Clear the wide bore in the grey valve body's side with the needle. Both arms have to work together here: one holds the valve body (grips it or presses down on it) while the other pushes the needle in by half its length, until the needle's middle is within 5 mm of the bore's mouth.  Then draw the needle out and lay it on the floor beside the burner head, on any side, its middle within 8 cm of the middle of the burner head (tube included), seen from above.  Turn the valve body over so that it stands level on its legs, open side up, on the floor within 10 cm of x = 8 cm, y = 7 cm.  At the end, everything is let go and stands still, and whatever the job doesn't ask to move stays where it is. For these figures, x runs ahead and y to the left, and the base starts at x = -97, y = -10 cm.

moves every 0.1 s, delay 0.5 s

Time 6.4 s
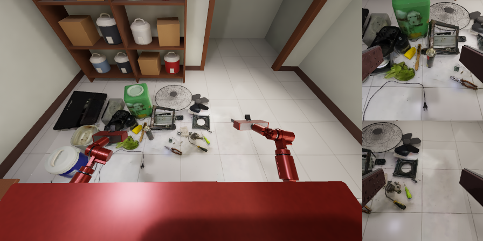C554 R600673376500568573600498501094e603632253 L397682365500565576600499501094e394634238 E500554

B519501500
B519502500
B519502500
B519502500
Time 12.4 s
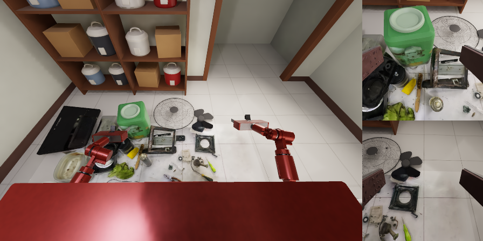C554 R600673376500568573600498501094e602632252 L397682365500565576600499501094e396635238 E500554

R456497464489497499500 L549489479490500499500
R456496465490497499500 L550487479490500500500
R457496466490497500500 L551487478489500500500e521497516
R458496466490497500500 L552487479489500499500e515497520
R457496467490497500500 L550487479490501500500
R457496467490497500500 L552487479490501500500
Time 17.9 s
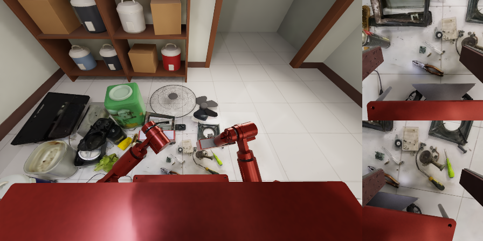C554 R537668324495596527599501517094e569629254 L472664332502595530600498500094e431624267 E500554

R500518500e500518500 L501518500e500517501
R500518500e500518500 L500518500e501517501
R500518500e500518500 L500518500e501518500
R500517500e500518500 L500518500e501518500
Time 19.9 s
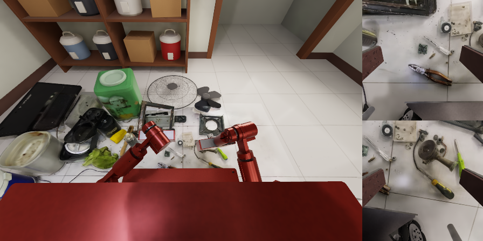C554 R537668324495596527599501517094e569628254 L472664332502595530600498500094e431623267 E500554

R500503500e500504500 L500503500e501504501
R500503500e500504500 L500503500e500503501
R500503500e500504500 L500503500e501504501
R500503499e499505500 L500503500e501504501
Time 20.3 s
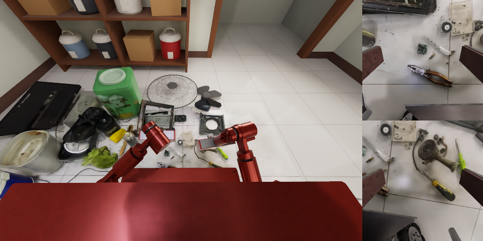C554 R537668324495596527599501517094e569629254 L472664332502595530600498500094e431624266 E500554

R500503499e499506501 L500503499e502505501
R500503500e499507501 L500503499e502506502
R500503501e499505500 L500504500e501504501
R500502500e500503500 L501502500e501503501
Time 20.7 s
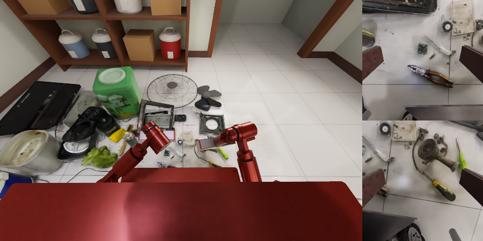C554 R537668324495596527599501517094e569630254 L472664332502595530600498500094e431624266 E500554

R500503500e500504500 L501503500e501503501
R500503500e499505500 L500503500e501504501
R500502500e499505501 Le502504501
Re500503500 Le501502501
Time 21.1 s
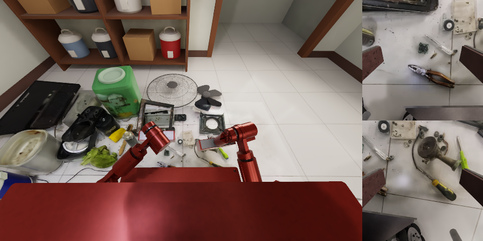C554 R537668324495596527599501517094e569629253 L472664332501595530600499500094e431624266 E500554

Re500501500 Le500500501
Re500501500 Le500500501
Re500501500 Le501500500
hold
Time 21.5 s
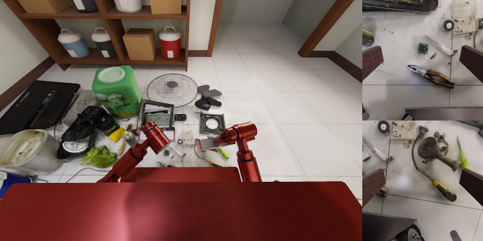C554 R537669324495596527599501517094e569629253 L472664332501595530600499500094e431624266 E500554

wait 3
R493514497498490498460 L500516502499501500466
R486527494495480496460 L500533503498503500466
R484532492494477496460 L499537502498503500481e477506506
R484532493494477496460e513500516 L499535502499503500495e476504510
R485532493494478496466e512499519 L498536504499504501500
R486531494495478496484 L498538504498503500500
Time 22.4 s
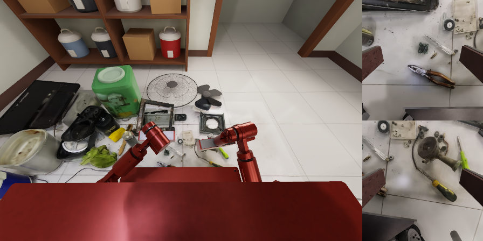C554 R536670324494597525597500523078e570629255 L473666333502595530600498499079e429625267 E500554

R485531493494478496495 L499537503498503500500
R484531493494478496500 L499536503498503500500
R484530494495479496500 L500533503499503500500e491499508
R485529494495480496500 L500530503e492498509
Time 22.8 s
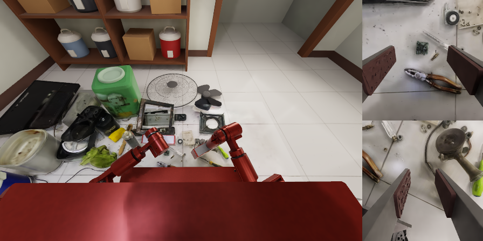C554 R529682321494599515586498552025e572629258 L472680333503596528600498495062e424626268 E500554

R489529496496485497500e493492517 L499524503500501500500
R492529498498490498500e495493514 L499520502
R497528500499495499500 L500517502
R498527500 L500516502
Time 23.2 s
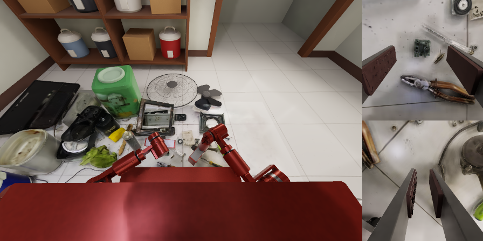C554 R523696318497600505564498577015e571627264 L472695334505597525600498490062e421627268 E500554

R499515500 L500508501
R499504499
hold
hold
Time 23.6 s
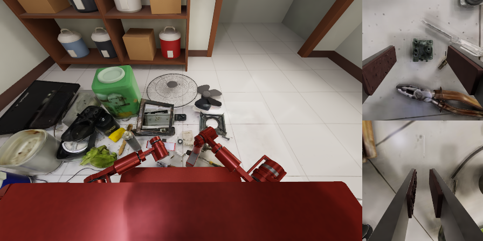C554 R519710316500600500547500588015e568624270 L472706335505597524599498489062e419626270 E500554

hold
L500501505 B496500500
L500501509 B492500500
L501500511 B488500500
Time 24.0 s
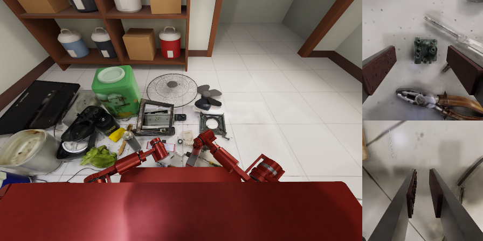C554 R519714316501600500547500588015e567623271 L471709335504597524599498489062e419626271 E500554

L501500511 B485500500
L501499511 B484500500
L500500511 B484500500
L500500510 B483500500
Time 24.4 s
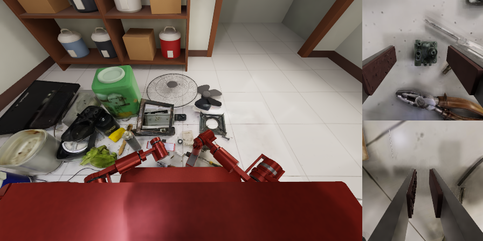C554 R519714316501600500547500588015e567623270 L471709337504597525599498489062e419625271 E500554

L501500506 B488500500
L501500502 B492500500
hold
hold
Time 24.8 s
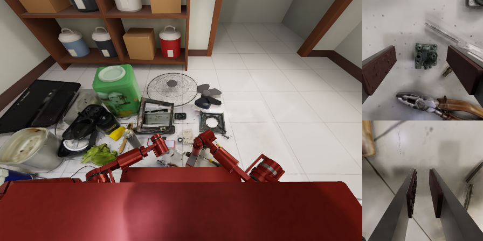C554 R519714316501600500547500588015e567623271 L471709342504597525599498489062e421623275 E500554

hold
hold
R489494498500501500500
R477489495501503500500
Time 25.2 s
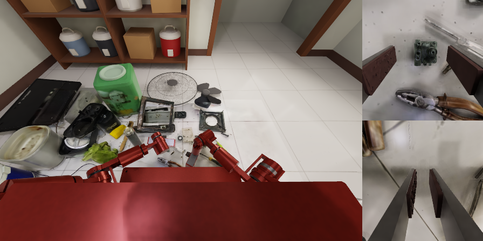C554 R519714316501600500547500588015e566623271 L471709344504597525599498489062e422622277 E500554

R483492496
R496498498
hold
hold
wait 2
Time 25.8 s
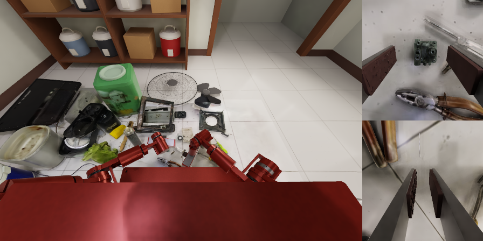C554 R512711315500600501549500587015e563622270 L471709344504597525599498489062e422622277 E500554

R499502501 L500502500499501500500
R499504501 L501504500
R499504501 L501504501
R498503501 L502504501
R498503501 L502504500
R498504501 L501504500
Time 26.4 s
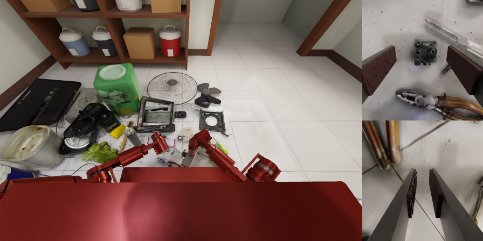C554 R513711315500600500549500587015e563621270 L471709343504597524599498489062e422622277 E500554

R498504501e500497508 L501504500e498498506
R498504501499499500500e501497508 L501505500500501501500e498498506
R499503502 L500505501
R499503501 L500504500
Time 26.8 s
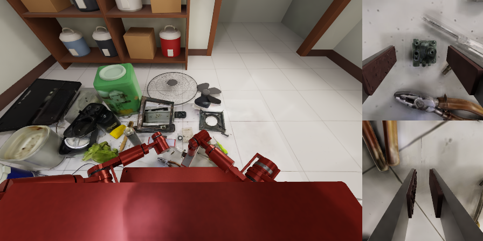C554 R513713315500600500549499587015e562621271 L472711343505597524599498488061e422621278 E500554

R498503500 L500503500
R499504500 L500504500
R499504501 L500505500
R498504501 L500505500
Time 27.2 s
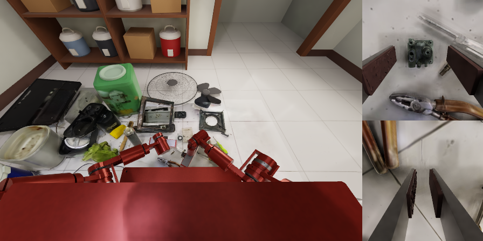C554 R512714315501600500548500588015e562620273 L473712343505597523599498488061e423620279 E500554

R498503500 L500503500
R499503500 L500503501
R500504500 L500504501
R500504500 L500505500
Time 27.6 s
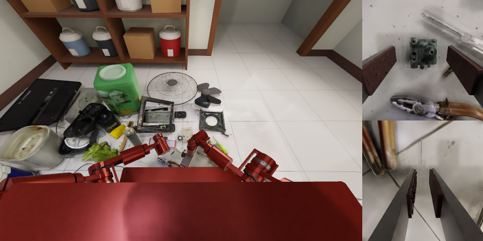C554 R512715316501600500548500588015e561619273 L472714343504597523599499487061e423620279 E500554

R500504499 L500505500
R499503500 L500503500
R499502500 L501503500
R499502500e502499505 L500504500
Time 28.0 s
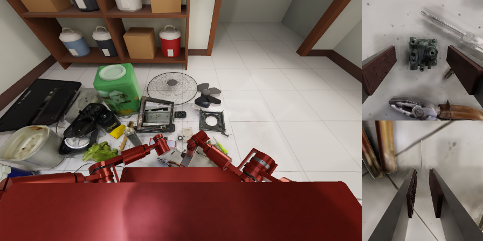C554 R511717316501600500548500588015e560618274 L472715343504597523599499487061e424620279 E500554

R500502500e503499505 L500505500
R501502501 L500505500
L500503501
R500502500
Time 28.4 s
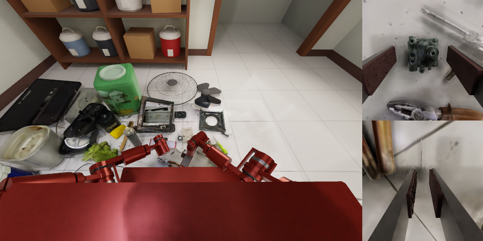C554 R511718316501600500548500588015e559618274 L472717343504597523599499487061e424619280 E500554

R500503500
R500503500
R499503500
R499503500
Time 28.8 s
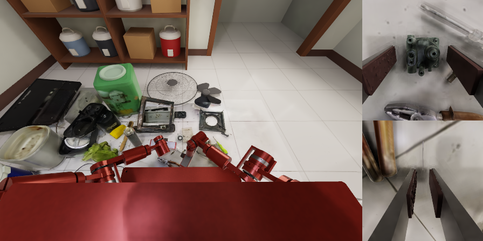C554 R511719316500600500548500588015e559617275 L472719343504597523599499487061e425619280 E500554

R499503500
R500503500
R500503500
R499503500
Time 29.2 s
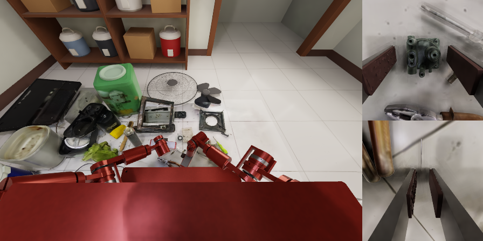C554 R511720316501600500548500588015e559617275 L472719344504597523599499487061e425619280 E500554

R500500500
R500500500
hold
hold
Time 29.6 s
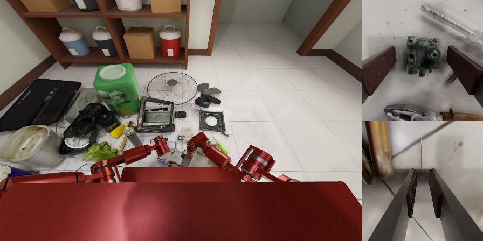C554 R511721316501600500548500587015e558616276 L472719344504597523599499487061e425619280 E500554

hold
hold
hold
hold
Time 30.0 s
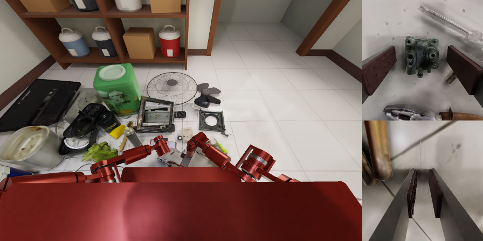C554 R511721316500600500548500588015e558616276 L472719344504597523599499487061e425619280 E500554

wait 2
R500501500500500500495 L500500500500500500495
R500501500500500500495 L500500500500500500495
R500501500500501500495 L500500500500500500491
R500501500500501500495 L500501500500500500491
R500500500500500500495 L500501500500500500491
L500500500500500500491
L500500500500500500491
L500501500500500500491
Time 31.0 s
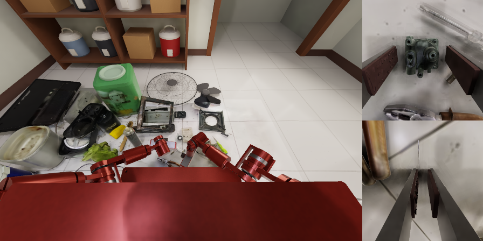C554 R511721317500600500548499588008e558616276 L472719344504597524599499487054e425619280 E500554

L500500500500500500491
L500500500500500500491
L500501500500500500495
L500501500500500500495
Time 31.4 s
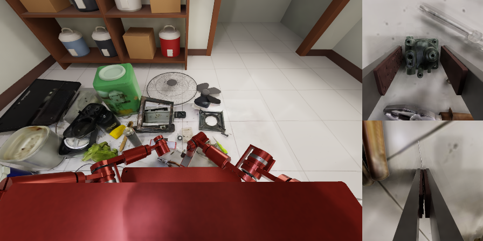C554 R511721317500600501548499588001e558616276 L472719344504597523599499487042e425619280 E500554

L500500500500500500495
L500500500500500500506
hold
hold
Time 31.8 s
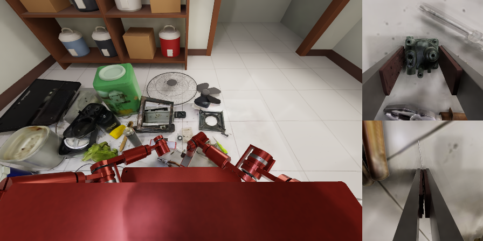C554 R511721317500600501548499588001e558616276 L472719344504597523599499487039e425619280 E500554

R499487499 L501487499
R498473499 L503474498
R498470501499503501500 L506471498499500496500
R497471501498506502500 L507473498499500493500
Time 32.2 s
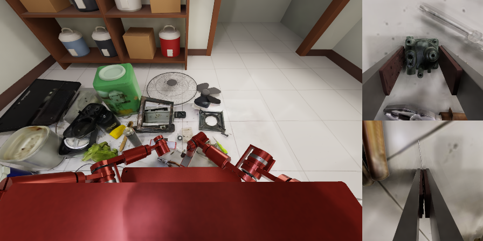C554 R511721317500600501548499588001e559617276 L472719344504597524599499487039e425619280 E500554

R494473501497513506500 L511474497498500486500
R492475501496518509500 L515475496497501480500
R492476500495521510500 L515476497497501478500
R490476500495522510500 L517475497497501477500
R490477501495522511500 L518474497496500476500e471504498
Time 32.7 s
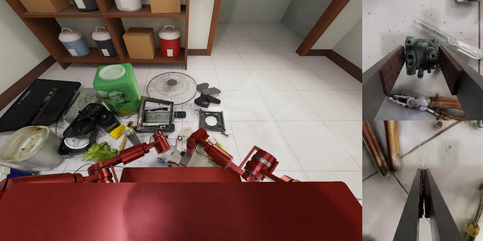C554 R510710316499600499550501586001e563619275 L475708344508597523599495487039e421621279 E500554

R490477501495522511500e516508495 L518473497496500476500e473502498
R491478500495521510500e515508494 L517473497496501476500
R491478501495520510500 L517474497496501476500
R490477501495521511500 L517474498496500477500
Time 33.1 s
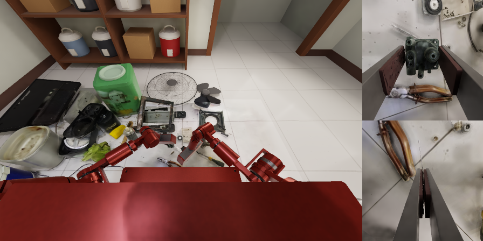C554 R506699316485599495571514569001e568621274 L482696342536591519593466486039e411625276 E500554

R490476501495522511500 L518473498496500477500
R490477501495522510500 L518473497496500476500
R490477501495522510500 L518473498496500476500
R490478501495520510500e504507484 L510485499498500487500
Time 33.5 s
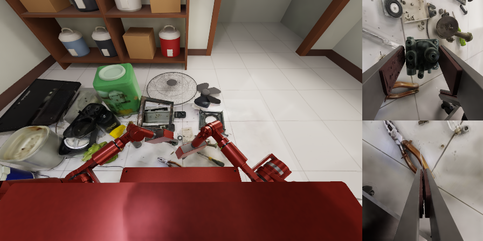C554 R501688316465594495586534538001e573625270 L491683341570570513571431488039e401626274 E500554

R491480502496518509500e504506487 L503495500499499496500
R493489507498512506500
R495496510499507503500
R496501514499503501500
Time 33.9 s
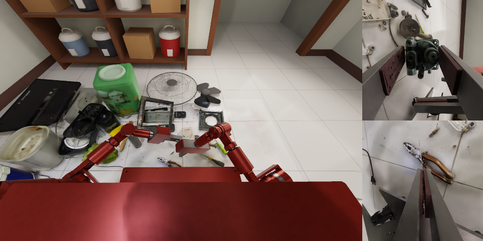C554 R497679316452588501587548509001e574628264 L497672340588546510547412491039e398626273 E500554

R496503515
R498501510e505498511
R500500503e506500505
hold
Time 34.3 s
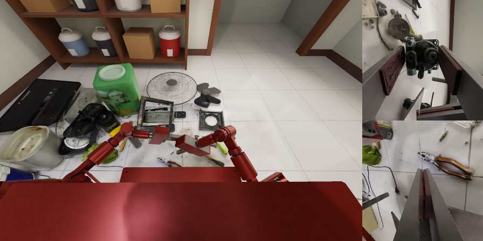C554 R493672317443582508581557488001e575629260 L498670340591540510541409493039e399627272 E500554

hold
hold
R502502501
R504503502
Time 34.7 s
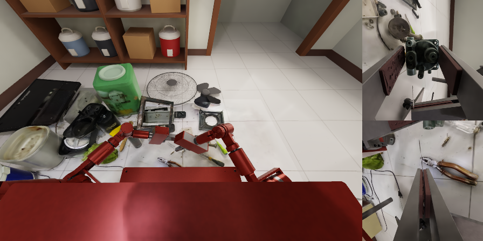C554 R492673321443581508580558486001e574628263 L499670340591540510541409493039e399627272 E500554

R505504503
R504504503
R502502501
Re506501503
Re506501503
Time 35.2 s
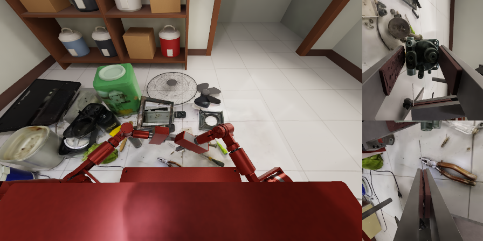C554 R493673322443582509580558486000e575628263 L499670340591540510541409493039e399627272 E500554

hold
hold
hold
hold
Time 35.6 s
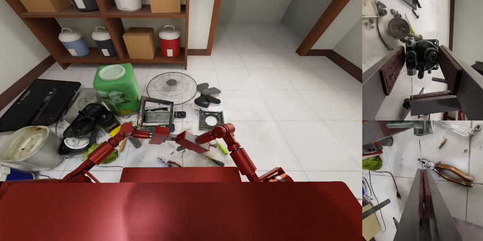C554 R494674322443582508580558486000e576628263 L499670340591540510541409493039e399627272 E500554

hold
R500500502
R501500504
R501500505
R500500504
R500500504
R500500504
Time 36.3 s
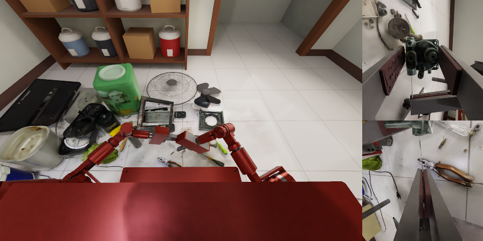C554 R494674323443581509580558486000e577628264 L499670340591540510541409493039e399627272 E500554

R501500504e507499507
R501500504e508499508
R501501505
R501501504
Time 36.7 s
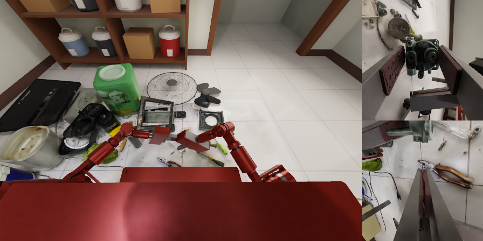C554 R494674324443582508580558486000e577628266 L499670340591540510541409493039e399627272 E500554

R501500504
R501500504
R500500504
R500501503
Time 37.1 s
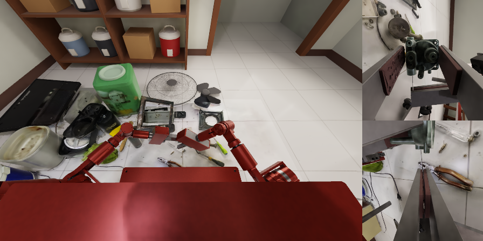C554 R494674326443581509580558486000e578627268 L499670340591540510541409493039e399627272 E500554

hold
hold
hold
hold
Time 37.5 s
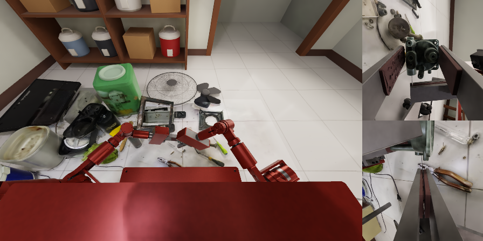C554 R495674328443582508580558486000e579627269 L499670340591540510541409493039e399627272 E500554

R499500495
R499500489
R499501487
R499501487
R505501487
R512501487
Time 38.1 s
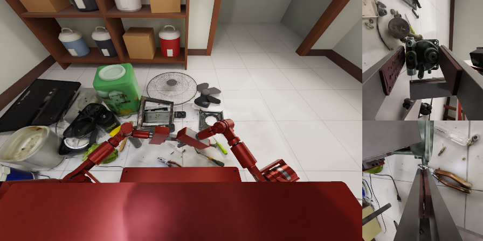C554 R494674328443581509580558486000e579627269 L499670340591540510541409493039e399627272 E500554

R522503490501495498500
R529505493502491496500
R530507500504485493500
R528508505505480491500
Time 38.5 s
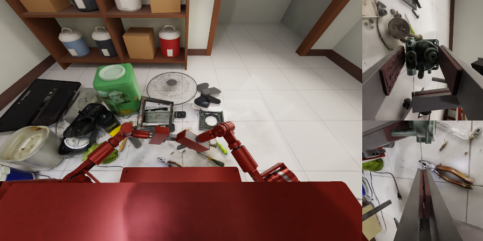C554 R494673323442581509580558487000e580628266 L499670340591540510541409493039e399627272 E500554

R529508508505479489500 L501495500500500498500
R529509507505478489500 L501489500499500495500
R529509507506477489500 L502473501498500487500
R529508508506477489500 L503459502498500481500
